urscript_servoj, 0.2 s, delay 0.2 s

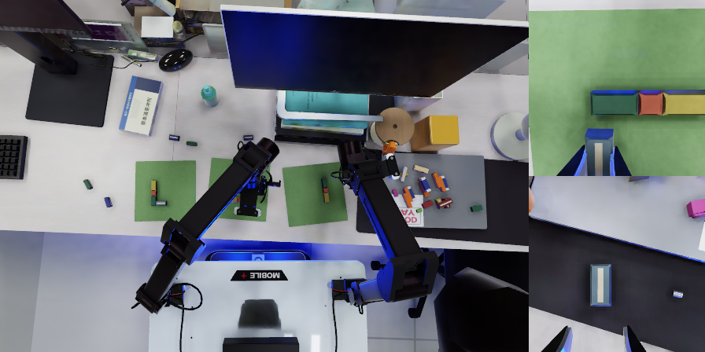R joints 8 107 74 -53 29 85, 359 -334 44, 9 -48 -87, -98 -22 2, 32. L joints -39 139 126 -89 7 147, 313 22 35, -30 2 -95, 10 99 -1, 14. Camera 273 4 958, 9 -3 -100, -1 -100 3
servoj([0.1407, 1.8676, 1.2975, -0.9319, 0.5082, 1.4865]) # right
rq_move(161) # right
servoj([-0.6778, 2.4208, 2.2062, -1.5597, 0.1232, 2.5732]) # left
rq_move(213) # left

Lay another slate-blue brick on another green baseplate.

rq_move(163) # right
servoj([-0.6810, 2.3791, 2.0818, -1.4525, 0.1107, 2.5614]) # left
rq_move(255) # left
